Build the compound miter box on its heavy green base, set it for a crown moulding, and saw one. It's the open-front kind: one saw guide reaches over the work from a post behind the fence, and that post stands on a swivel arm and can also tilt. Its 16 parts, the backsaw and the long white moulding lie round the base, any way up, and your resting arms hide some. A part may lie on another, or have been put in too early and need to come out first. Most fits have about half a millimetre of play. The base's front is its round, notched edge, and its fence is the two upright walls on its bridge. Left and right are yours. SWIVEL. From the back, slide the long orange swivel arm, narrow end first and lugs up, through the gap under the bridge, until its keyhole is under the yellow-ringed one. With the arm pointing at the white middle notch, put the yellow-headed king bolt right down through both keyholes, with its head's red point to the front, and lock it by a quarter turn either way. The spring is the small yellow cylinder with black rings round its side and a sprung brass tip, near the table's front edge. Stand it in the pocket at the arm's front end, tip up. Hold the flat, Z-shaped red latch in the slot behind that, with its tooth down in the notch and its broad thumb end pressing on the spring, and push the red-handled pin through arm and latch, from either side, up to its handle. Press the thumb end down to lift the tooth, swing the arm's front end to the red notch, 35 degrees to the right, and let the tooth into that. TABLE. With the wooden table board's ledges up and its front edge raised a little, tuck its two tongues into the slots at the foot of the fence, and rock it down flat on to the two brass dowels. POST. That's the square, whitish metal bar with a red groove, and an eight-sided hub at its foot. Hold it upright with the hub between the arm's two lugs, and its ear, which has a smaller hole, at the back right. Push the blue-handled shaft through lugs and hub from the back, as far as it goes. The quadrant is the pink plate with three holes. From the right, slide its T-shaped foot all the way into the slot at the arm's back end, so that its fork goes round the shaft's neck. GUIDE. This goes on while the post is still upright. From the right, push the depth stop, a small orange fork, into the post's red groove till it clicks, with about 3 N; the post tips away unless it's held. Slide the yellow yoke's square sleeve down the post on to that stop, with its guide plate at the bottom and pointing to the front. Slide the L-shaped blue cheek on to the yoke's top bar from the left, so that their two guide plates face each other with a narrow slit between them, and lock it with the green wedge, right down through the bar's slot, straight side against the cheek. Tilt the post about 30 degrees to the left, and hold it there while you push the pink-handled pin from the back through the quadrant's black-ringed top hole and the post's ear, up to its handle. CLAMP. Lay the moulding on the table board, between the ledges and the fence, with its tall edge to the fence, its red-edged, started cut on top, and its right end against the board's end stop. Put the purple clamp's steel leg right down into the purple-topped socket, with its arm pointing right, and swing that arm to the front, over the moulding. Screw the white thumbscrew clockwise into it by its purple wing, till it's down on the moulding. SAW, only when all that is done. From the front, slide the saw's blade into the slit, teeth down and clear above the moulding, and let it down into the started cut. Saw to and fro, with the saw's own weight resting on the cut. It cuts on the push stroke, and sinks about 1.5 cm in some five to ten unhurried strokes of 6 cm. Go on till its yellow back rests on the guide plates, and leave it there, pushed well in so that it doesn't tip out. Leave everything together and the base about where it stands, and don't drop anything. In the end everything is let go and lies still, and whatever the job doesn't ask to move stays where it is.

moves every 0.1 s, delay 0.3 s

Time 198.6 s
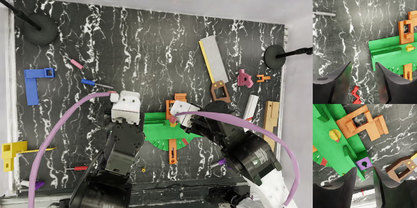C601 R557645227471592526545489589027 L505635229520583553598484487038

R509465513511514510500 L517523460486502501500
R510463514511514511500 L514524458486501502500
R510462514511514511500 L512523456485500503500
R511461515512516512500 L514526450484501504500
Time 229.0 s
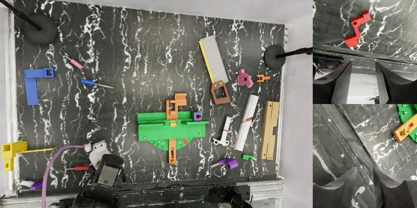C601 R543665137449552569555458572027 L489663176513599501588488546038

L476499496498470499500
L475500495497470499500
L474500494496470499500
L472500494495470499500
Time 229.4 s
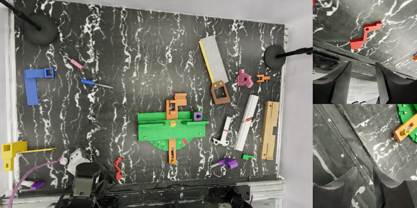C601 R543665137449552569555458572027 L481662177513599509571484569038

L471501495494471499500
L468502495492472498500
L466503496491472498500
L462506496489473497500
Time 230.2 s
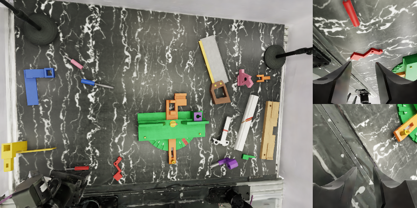C601 R543665137449552569555458572027 L459663176510599507518492598038

L478513500496493497500
L479514501496493497500
L485511501498496498500
L490511502
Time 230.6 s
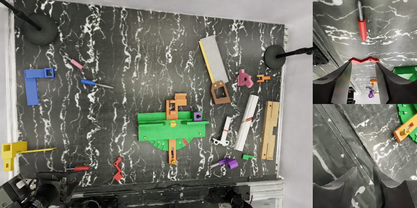C601 R543665137449552569555458572027 L451667175513599502503498600038

L494511501
L497513500499500499500
L499515498
L499515497497499498500
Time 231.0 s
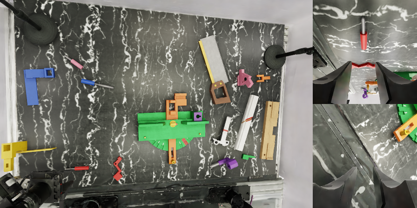C601 R543665137449552569555458572027 L447669176514599502500498600038

L499514497498499498500
L499513497
L499510497
L500508498
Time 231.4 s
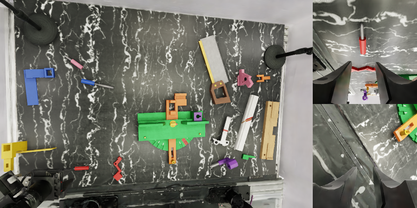C601 R543665137449552569555458572027 L447672176514599501499499600038

L500506498
L501505497
L501505497498499498500
L501505497497499498500
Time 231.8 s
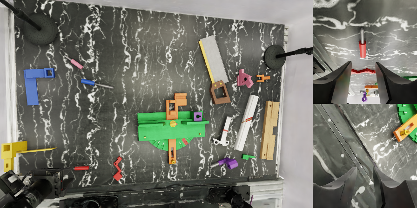C601 R543665137449552569555458572027 L446674176514599501499499600038

L501504497498499498500
L501502498
hold
hold
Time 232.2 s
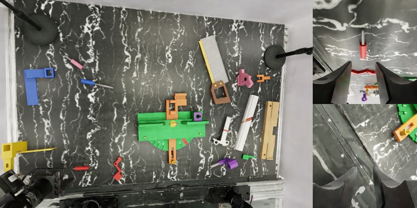C601 R543665137449552569555458572027 L447675176515599500499500600038

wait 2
L502507501
L503514502
L503514502
L502515503
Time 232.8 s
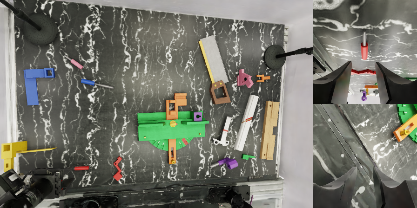C601 R543665137449552569555458572027 L447675175516599499498501600038

L501513505
L502514504
L502510504
L501509504
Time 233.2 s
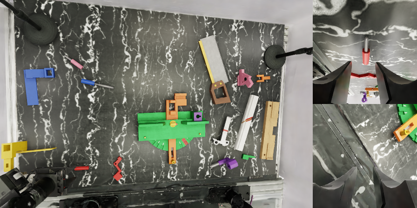C601 R543665137449552569555458572027 L447679175516599500498501600038

L501509504
L502510503
L503511503
L503508503
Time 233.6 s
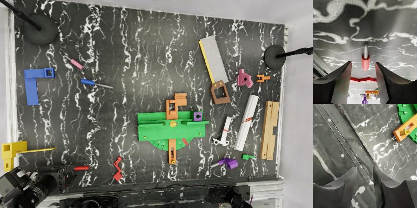C601 R543665137449552569555458572027 L448682175516599500499500600038

L502505504
L501503504
L501502503
L501502502
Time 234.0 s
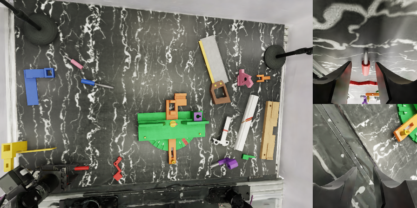C601 R543665137449552569555458572027 L448685175516599500499500600038

L502501502
L502501501
hold
hold
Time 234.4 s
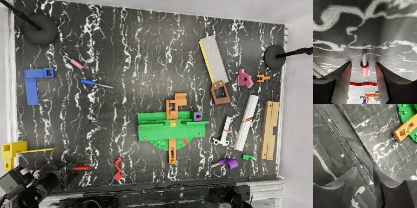C601 R543665137449552569555458572027 L448685175515599500498500600038

L500500500500501500462
L500500500500501500461
L500500500500501500474
L500500500500501500488
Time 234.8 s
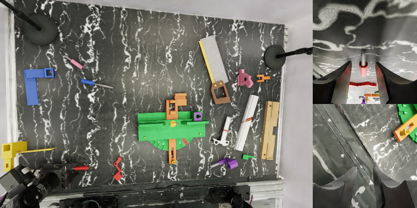C601 R543665137449552569555458572027 L448685175516599500498500600027

L500500500500501500488
L500500500500501500488
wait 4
R494489508497502497500 L501488505501501500490
R488478516495504494500 L503477510502503499490
R486467523493505492508 L508470517503504499490
R490465530493506490508 L511467523505505498490
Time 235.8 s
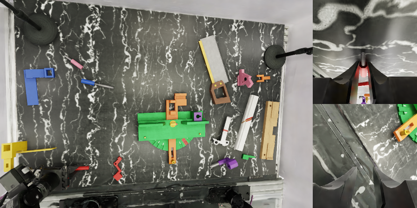C601 R543665136449552568554458573027 L449685176516599500498500600012

R499470530494504486506 L516468524505504497490
R505481523495502486500 L514474517504502496490
R508482523495501486500 L518474519505502496490
R510483524494501486500 L523474521505503495490
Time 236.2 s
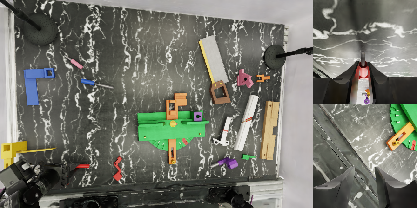C601 R536652144456558568560463571035 L452679182517599502507497600012

R510478529493502487500 L529472527506505494490
R508482524494502489500 L524474524506503494490
R511484523493501489500 L526476522505502493490
R514486523492500488500 L530478520504503492490
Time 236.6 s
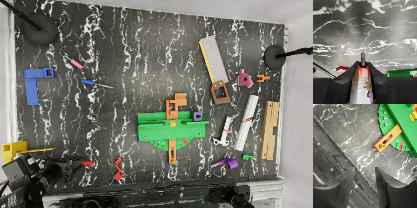C601 R537643152462565566560463571035 L458673188520598504514493599012

R516482529491501488500 L537477522504505492490
R514485524493501490500 L531479520504504493490
R515489521493500491500 L532479518503503492490
R516493519492499491500 L534479517503503491490
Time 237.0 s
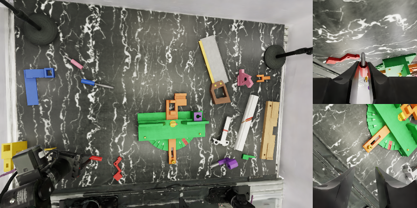C601 R539634161467570563562465571035 L468668194526596507521487597012

R517491524491500492500 L540477518503505490490
R514492521493500494500 L534479515503504492490
R510500517494499494500 L534479513503504491490
R507509512495498494500 L536479511502504491490
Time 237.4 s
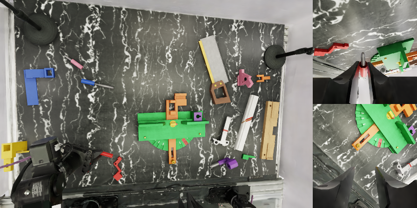C601 R543627168471575560562467571035 L478664198533594508528483594013

R505512514495498495500 L543478511502506490490
R503510514496499497500 L536480510502504491490
R500508509497499498500 L536479508502504490490
R497508504497498498500 L537479507502504490490
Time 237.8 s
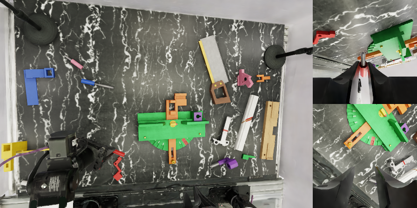C601 R546626173474578557562468572035 L490661200539592506535479591013

R496507501 L545477507502506489490
R496507502 L539479507502505490490
R496506502 L538478505502504490490
R497505503 L538478504502504490490
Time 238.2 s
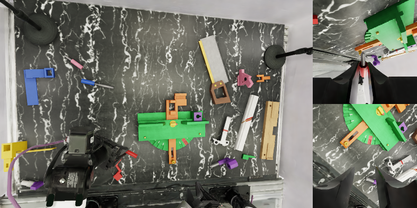C601 R547627175475579555561469573035 L501658200546589501541478588012

R497505502 L545476501502506489490
R498502502 L539478502502505490490
R498499501 L538478499501505489490
R498499501 L538477498500505489490
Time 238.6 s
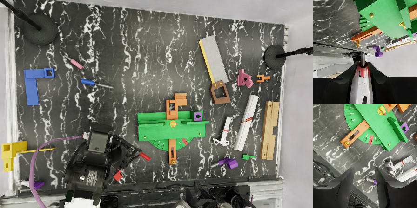C601 R547628175476581554560469574035 L513655198551586496547476585013

R498498501 L542476495500507489490
R498499501 L538478496500506490490
L533479496500504490490
L526480498500503491490
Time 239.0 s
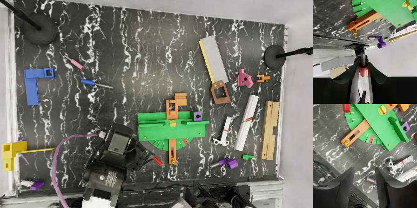C601 R547628175476581554560469574035 L524652194556583490553474581012

L525480498500502491490
L524481498500503492490
L520482500500502492490
L516483501500501493490
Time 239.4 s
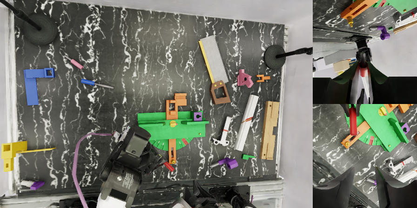C601 R546628175475580554560470574035 L532649191559580485556473578012

L514484502501501493490
L514484501501501494490
L514484501501501494490
L515483501501501494490
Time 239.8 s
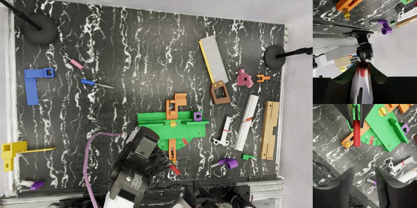C601 R546628175475580554560470574035 L536648189560578482558473577012

L513484501501500494490
L510485503501500494490
L508486505501499494490
L506486506501499494490
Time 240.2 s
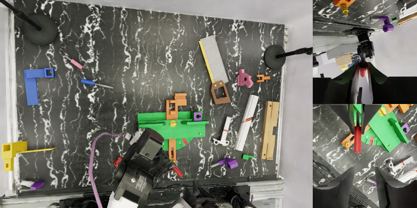C601 R546628175475580554560470574035 L539648187560577480560473576012

L506486506501499495490
L506487506501499495490
L505488505501499496490
L503492504501499497490
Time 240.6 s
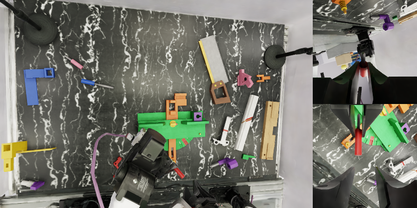C601 R546628175475580554560470574035 L539647187561576479560473576012

L501496502
L500498501
hold
hold
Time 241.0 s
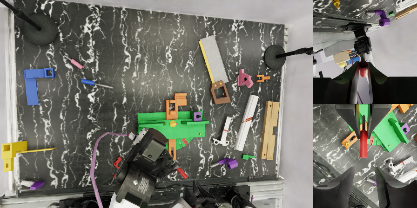C601 R546628175475580554560470574035 L541644188564574480558470576012

hold
R499506503501500500505
R497511506501499499505
R496516508
R497519509
R498517507
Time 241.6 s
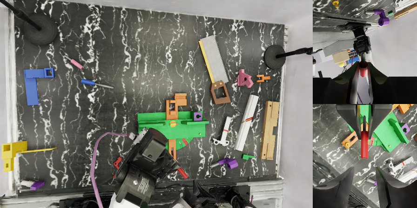C601 R545628176474580554561470574039 L541644188564574480558470576012

R498514506
R498513505
R498513505
R498514504
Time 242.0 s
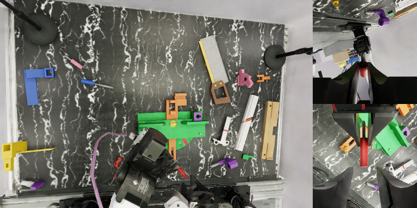C601 R545632178475580555560469573039 L541644188564574480558470576012

R498515504
R498515504
R499513502
R500511501
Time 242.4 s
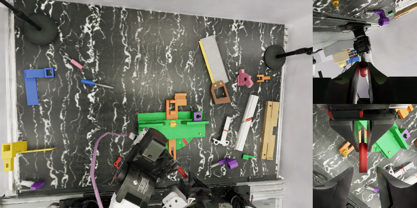C601 R544634180475579556561468573039 L541644188564574480558470576012

R500509499
R501508498
R502507498
R502508497
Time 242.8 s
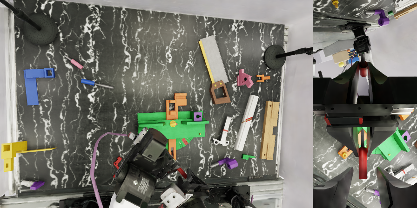C601 R543635182475579556561468573039 L541644188564574480558470576012

R502506497
R501504498
hold
hold
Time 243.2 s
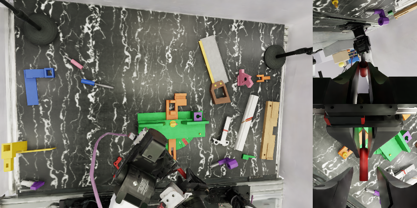C601 R544637181475580555560468574039 L541644188564574481558470576012

R500500500500500500461
R500499500501500500461
R500499500501500500474
R500499500500500500489
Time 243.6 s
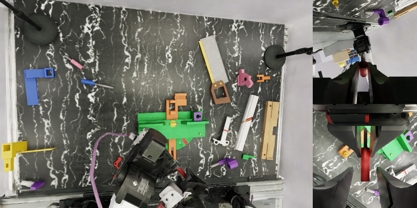C601 R544637181475580554559468574027 L541644188564574481558470576013

R500499500500500500489
R500499500500500500489
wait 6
L500500500500500500519
L500500500500500500519
L500500500500500500517
hold
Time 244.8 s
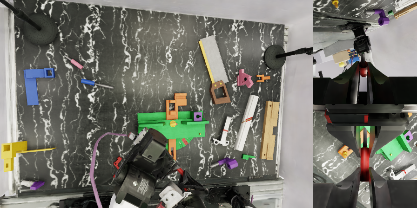C601 R544637181475580554559468574012 L541644188564574481558469576013

hold
hold
hold
L493493502
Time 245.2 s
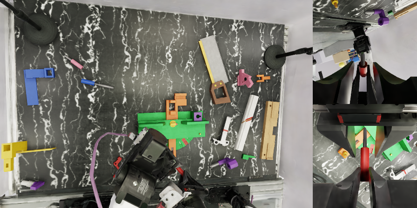C601 R544637181475580554559468574012 L541644188564574481558469576030

L486486503
L480479504
L477473505
L482479500
L489487495499503500500
L495494492498503500500
L497496493498503500500
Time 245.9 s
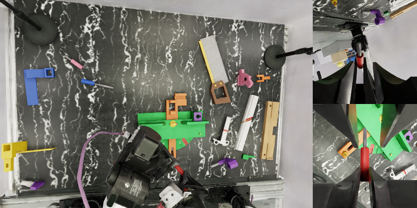C601 R544637181475580554559468574012 L536638192565574484556468577030

L498495495
L499495496
L499496497
L500497498
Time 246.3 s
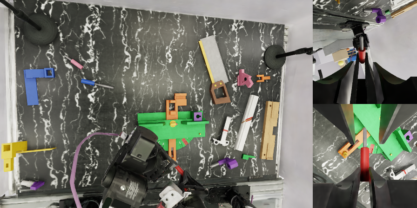C601 R544637181475580554559468574012 L535638191564575482557470576030

hold
hold
hold
hold
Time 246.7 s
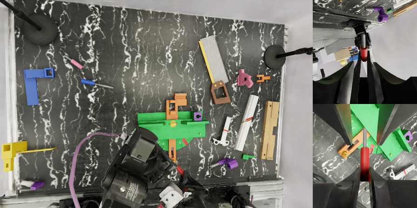C601 R544637181475580554559468574012 L534637190563575481559470575030

hold
hold
hold
R512492502 L498499498503503500500
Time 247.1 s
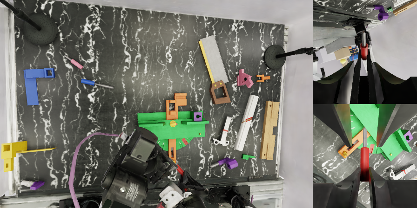C601 R544637181475580554559468574012 L535636190564574481558469575030

R524484504 L495496494505507501500
R535476504 L494497489508511502521
R543469501 L493500484509514503521
R545467498 L493505481510515504516
R534477496 L493507484508512505500
R534482495 L494507483509513505500
